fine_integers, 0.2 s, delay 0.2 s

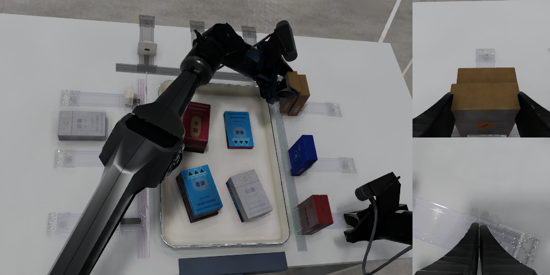R 173 -278 17, 37 11 -92, 35 -94 2, 0. L 453 -161 92, -1 -88 -48, -100 1 0, 49. Camera -8 199 719, 45 -23 -87, -9 -97 21
17286,-27831,1687,-29884,-5430,-6021,0,45283,-16124,9220,15567,-15748,9200,4906

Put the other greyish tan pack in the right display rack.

16333,-27572,1200,-29801,-5489,-5508,0,45148,-16274,8706,15649,-15837,9195,4456
